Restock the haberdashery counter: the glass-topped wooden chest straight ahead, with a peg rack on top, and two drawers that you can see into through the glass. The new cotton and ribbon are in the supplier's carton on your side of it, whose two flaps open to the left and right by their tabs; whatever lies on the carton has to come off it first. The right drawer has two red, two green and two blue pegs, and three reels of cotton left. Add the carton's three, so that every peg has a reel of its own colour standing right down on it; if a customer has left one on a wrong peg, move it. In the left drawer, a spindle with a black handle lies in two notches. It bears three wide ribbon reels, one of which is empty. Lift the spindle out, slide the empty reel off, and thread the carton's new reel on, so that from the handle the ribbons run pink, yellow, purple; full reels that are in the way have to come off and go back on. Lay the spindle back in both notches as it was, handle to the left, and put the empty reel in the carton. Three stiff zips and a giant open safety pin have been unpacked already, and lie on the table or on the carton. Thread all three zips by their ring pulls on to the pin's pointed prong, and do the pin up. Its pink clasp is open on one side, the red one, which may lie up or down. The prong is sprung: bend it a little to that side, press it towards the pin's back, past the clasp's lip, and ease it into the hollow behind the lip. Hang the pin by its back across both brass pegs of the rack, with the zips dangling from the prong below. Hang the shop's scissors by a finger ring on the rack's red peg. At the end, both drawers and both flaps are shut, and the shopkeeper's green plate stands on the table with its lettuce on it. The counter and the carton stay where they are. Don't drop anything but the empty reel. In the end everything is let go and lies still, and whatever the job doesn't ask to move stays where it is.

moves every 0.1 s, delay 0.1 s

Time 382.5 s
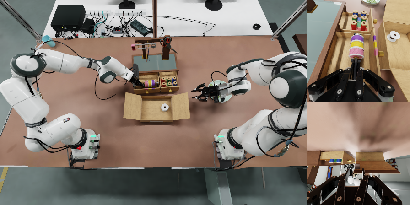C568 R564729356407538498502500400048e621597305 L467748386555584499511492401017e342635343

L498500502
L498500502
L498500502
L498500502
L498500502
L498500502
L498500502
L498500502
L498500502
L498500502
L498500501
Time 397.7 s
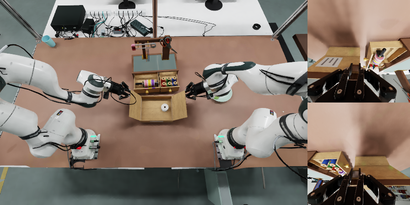C568 R546728354435576498503500400025e629593290 L454725354569572501499500600025e342602305

R461477503500501483490 L521490508501500523490
R455477504501502490490 L528487510501500514490
R500500500500500500490 L500500500500500500490
R500500500500500500490 L500500500
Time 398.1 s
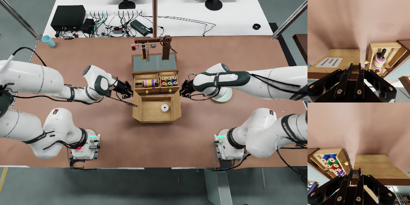C568 R539722354449586499502500400025e630593287 L457724353555584501498501600025e359594293

R506504500 L499499500
R502501500
L502497500
L503497500
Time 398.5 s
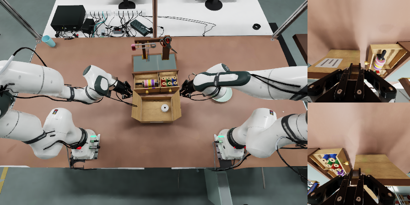C568 R539722354448586499502501400025e630592287 L456725353554584500497501600025e359594292

L503496500
L503496500
R493497499499499498490 L510492501502501501490
R486494499499499497490 L516488501503501503490
R479492499 L523485502503501504490
R472490499 L529482503503501504490
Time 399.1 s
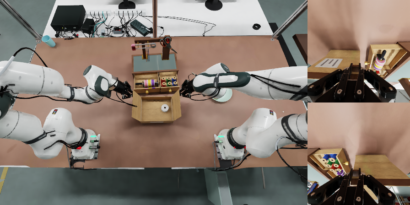C568 R539722354450587499502501400025e630592287 L456725353552585501497501600025e360594292

R466490499 L535481504503502502490
R462492500 L540481505502502501490
R460495501 L542483507
R458498503 L543485508
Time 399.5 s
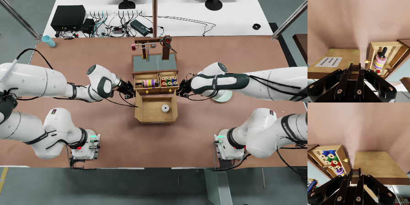C568 R534720353450587499503501400025e629593286 L461723352549587501497500600025e364594290

R457501503 L544489508
R456504504 L545492508
R456507504 L544497509503500499490
R457510504 L542500509503501499490
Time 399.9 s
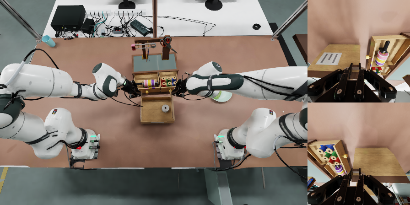C568 R527719353450587499504501400025e624593287 L469721352550587500497501600025e371594289

R457514504 L539504509503501500490
R458517504 L536507510503502500490
R460520505 L533510510503502500490
R461523505 L531512510503502500490
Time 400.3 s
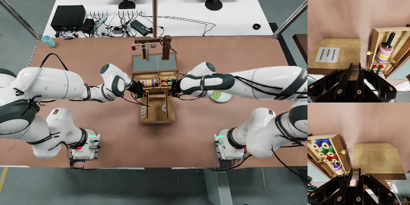C568 R519720353450587498503500400025e617594289 L478723353550586500496502600025e383595288

R463526505 L528515510504502500490
R465528506 L526517510504501501490
R468530506 L522519510504501501490
R472530506 L519518510504502501490
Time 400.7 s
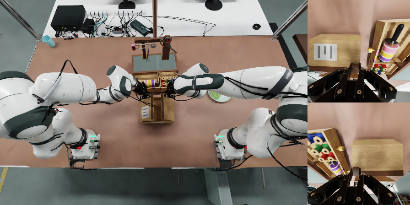C568 R513724353450586497503498400025e610596292 L486727353550586500496502600025e394597285

R476528506 L514515510504502500490
R480526506 L509513510503502500490e526511493
R483525506 L506510510503502500490e520509494
R485524506 L504507510503502500490
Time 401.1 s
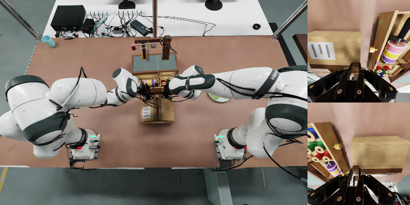C568 R508728353450586497503498400025e604598293 L490733353550587501496501600025e403601284

R487524506 L503505510504502500490
R489522506 L502501510504502499490
R491523506 L503499510504502499490
R491523505 L503498510504501499490
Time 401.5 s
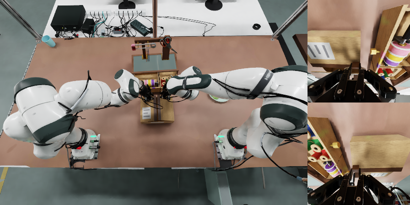C568 R506730353449586497504498400025e601599294 L491737353549587500497502600025e408603283

R493523505 L503496510504501499490
R494522505 L503495510504501498490
R495521505 L503492510504502498490
R496520505 L503491510504502498490
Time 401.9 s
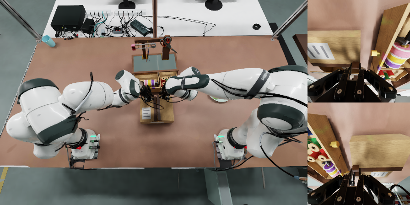C568 R505731353449586497504498400025e600600295 L492739353548588500497502600025e410604283

R497519505 L503489510504501498490
R497519505 L502489510504501498490
R497519505 L502489510504501498490
R497519505 L502488510504501498490
R497518505 L502488510504501498490
R497518505 L502488510504501498490
R497520506 L503488511504502498490
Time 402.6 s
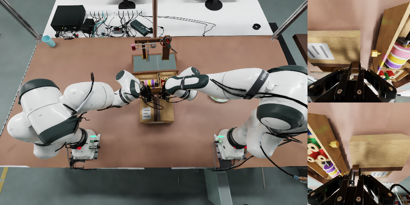C568 R504731353449586497504498400025e599600295 L492739353548588500497502600025e410605283

R498520507 L503488512504502498490
R499520507 L503488513504502498490
R500519508501502498490 L503487513504503498490
R501519508501502498490 L503487514504503498490
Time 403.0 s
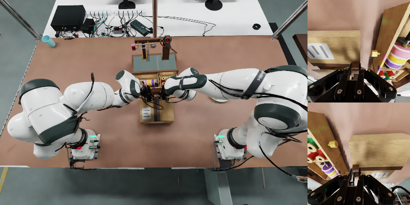C568 R504733353449586497504498400025e598601295 L492740353548588500497502600025e410605283

R502519509501502498490 L503487515504503498490
R503519509501502498490 L503486516504503497490
R504519510501503498490 L503485516504503497490
R504518510501503497490 L503485517504504497490
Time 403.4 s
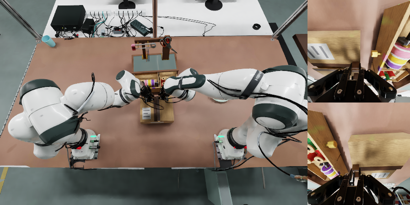C568 R503734353449586497503498400025e597601295 L492740353548588500497502600025e411605283

R505518510501503497490 L503484518504504497490
R505518511502503497490 L504484518504504497490
R505517511502503497490 L503484518504503497490
R506517511502503497490 L503483518505503498490
